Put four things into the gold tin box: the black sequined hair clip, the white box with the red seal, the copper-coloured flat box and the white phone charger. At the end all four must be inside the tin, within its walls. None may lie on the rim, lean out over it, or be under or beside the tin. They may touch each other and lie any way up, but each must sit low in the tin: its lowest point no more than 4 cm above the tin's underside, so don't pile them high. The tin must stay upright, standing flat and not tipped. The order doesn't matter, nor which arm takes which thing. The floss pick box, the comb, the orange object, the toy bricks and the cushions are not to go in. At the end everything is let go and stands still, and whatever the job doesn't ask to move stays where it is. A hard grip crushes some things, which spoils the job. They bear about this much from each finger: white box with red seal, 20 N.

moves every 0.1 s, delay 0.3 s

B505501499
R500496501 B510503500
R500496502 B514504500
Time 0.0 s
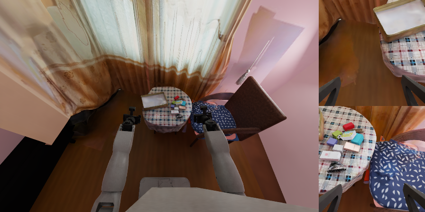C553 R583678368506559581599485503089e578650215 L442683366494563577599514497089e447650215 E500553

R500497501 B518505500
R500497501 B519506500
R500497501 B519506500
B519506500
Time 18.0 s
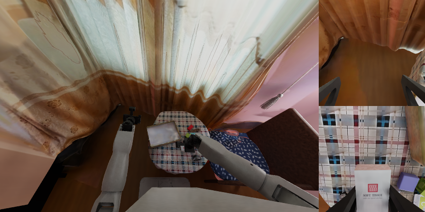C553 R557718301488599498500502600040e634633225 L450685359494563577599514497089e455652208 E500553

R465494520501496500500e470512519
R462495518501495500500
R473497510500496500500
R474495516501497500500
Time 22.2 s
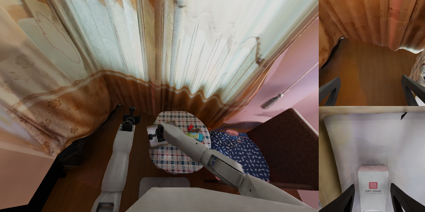C553 R505729323489599496474501597052e585642252 L450685359494563577599514497089e455652208 E500553

R544483483501494498500
R544497481500495498500
R539504478499496499500
R537504477499496499500
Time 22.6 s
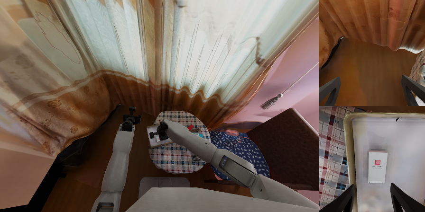C553 R511712321488599497470499595052e597640252 L450685359494563577599514497089e455652208 E500553

R535502478500495500500
R535502480500495500500
R537502481500496499500
R537502481500496499500
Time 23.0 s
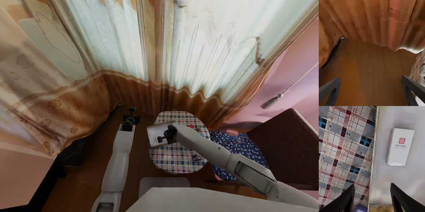C553 R526713314490599496464500593052e611638246 L450685359494563577599514497089e455652208 E500553

R536501481500495500500
R536501480500495500500
R537501480500496499500
R536501480500496499500
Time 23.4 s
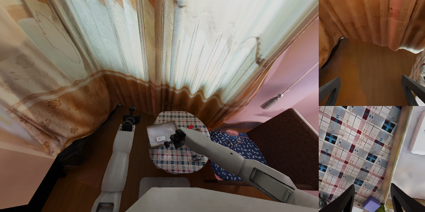C553 R539713306490599495457500590052e624635239 L450685359494563577599514497089e455652208 E500553

R536501481500496499500
R536501480500495499500
R536501480500495499500
R536501480500496500500
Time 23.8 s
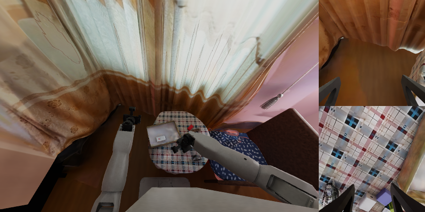C553 R551713299491599494452501588052e635630233 L450685359494563577599514497089e455652208 E500553

R536500480500496500500
R536500481500496499500
R524500487
R518505491500498500500
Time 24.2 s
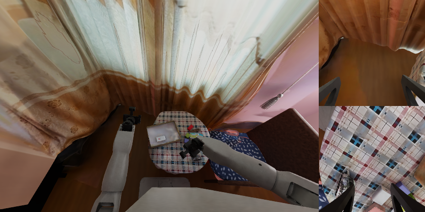C553 R564713292491599494446500584052e645623227 L450685359494563577599514497089e455652208 E500553

R515509492
R514510490500498500500
R514509490
R513507493
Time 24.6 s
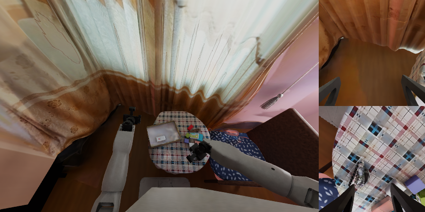C553 R573714288491599494443500582052e652618223 L450685359494563577599514497089e455652208 E500553

R508507497
R504507499
R502508499
R501508498
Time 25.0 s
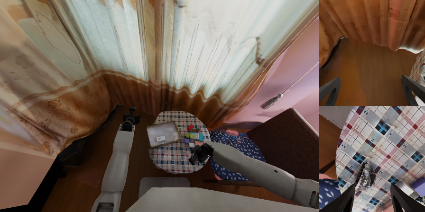C553 R577717285491599494442500581052e653617221 L450685359494563577599514497089e455652208 E500553

R502508498
R500508498
R500505500
hold
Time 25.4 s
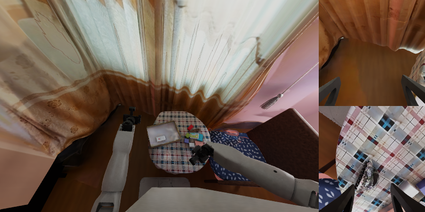C553 R578720285492599494442500582052e653617221 L450685359494563577599514497089e455652208 E500553

hold
hold
hold
R502511498500501500505
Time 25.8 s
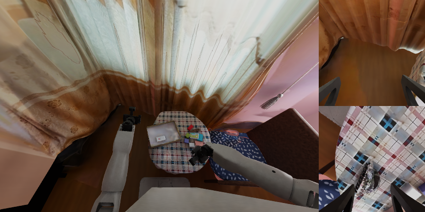C553 R578721284492599494442500581052e652618221 L450685359494563577599514497089e455652208 E500553

R503521496501503499505
R502531495
R499535495
R498528498
R497519500
R498509500500501500495
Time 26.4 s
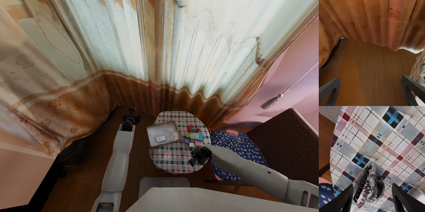C553 R580730284492600495444500583057e650620220 L450685359494563577599514497089e455652208 E500553

R499503501500501500495
R501500500500500500491
R500500500500500500491
R500500500500500500491
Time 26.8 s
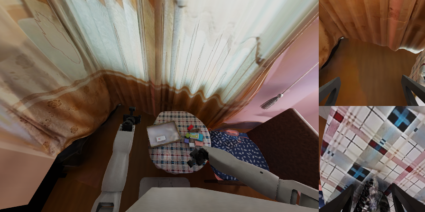C553 R579737283492600494444500583054e646624220 L450685359494563577599514497089e455652208 E500553

R500500500500500500491
R500500500500500500491
R500500500500500500491
R500500500500500500495
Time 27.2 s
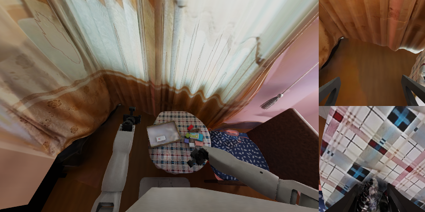C553 R579737283492600494444500583042e646624220 L450685359494563577599514497089e455652208 E500553

R500500500500500500495
R500492500500500500495
R500483500500500500506
R499469501
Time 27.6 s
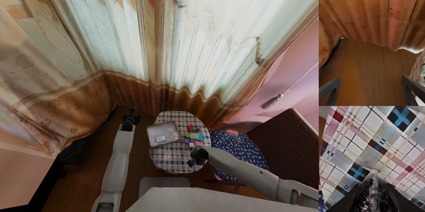C553 R579737283492600494444500583041e647623220 L450685359494563577599514497089e455652208 E500553

R502460502
R499460506
R493464509
R494479508
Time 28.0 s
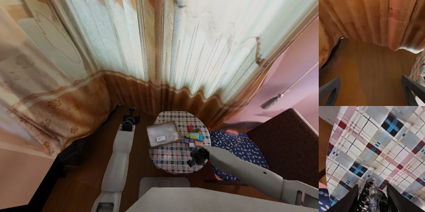C553 R577729283491599494444500583042e649621220 L450685359494563577599514497089e455652208 E500553

R496491506
R499498501
hold
hold
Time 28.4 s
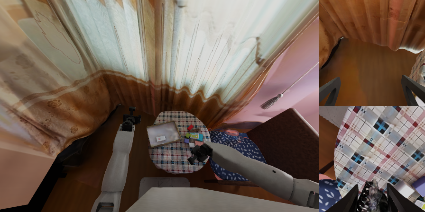C553 R576718286492600495444499583042e652618221 L450685359494563577599514497089e455652208 E500553

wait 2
R492497508
R484495517
R475493527
R471491533
R474491532
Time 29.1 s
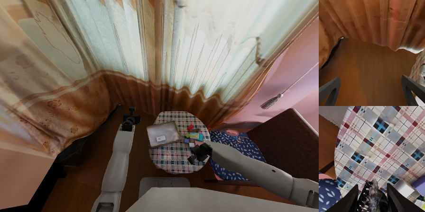C553 R575718286493600493444501583042e651618222 L450685359494563577599514497089e455652208 E500553

R475493531501499501500
R474495530
R472495532
R479496523
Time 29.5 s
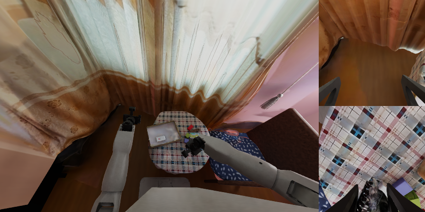C553 R566715296492599493444501583042e644624230 L450685359494563577599514497089e455652208 E500553

R480497522
R478499525500498500500
R476500529
R479496524
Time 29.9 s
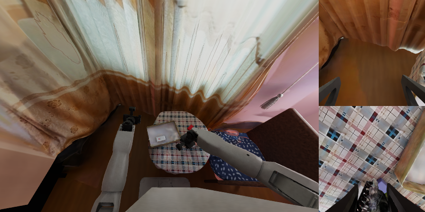C553 R556713307491599494444500583042e635628237 L450685359494563577599514497089e455652208 E500553

R477495524
R477499526
R476501530
R480497522
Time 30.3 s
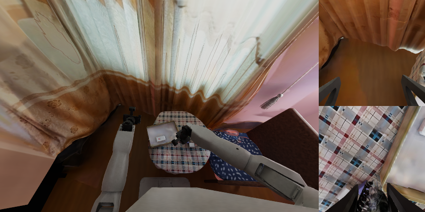C553 R548713315491599493443501582042e627631244 L450685359494563577599514497089e455652208 E500553

R477495522
R477499525500498500500
R476501529
R481497523
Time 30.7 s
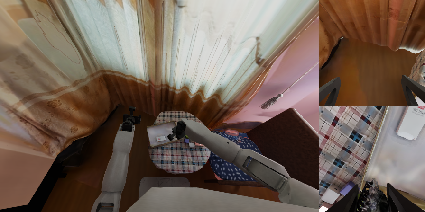C553 R541713324491599494443500582042e618633251 L450685359494563577599514497089e455652208 E500553

R477496522
R477500525
R476502530501499500500
R480498522
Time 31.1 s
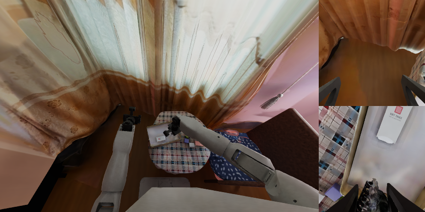C553 R533714332492599493442501582042e609633258 L450685359494563577599514497089e455652208 E500553

R481508517
R485523516
R489530515
R490518508
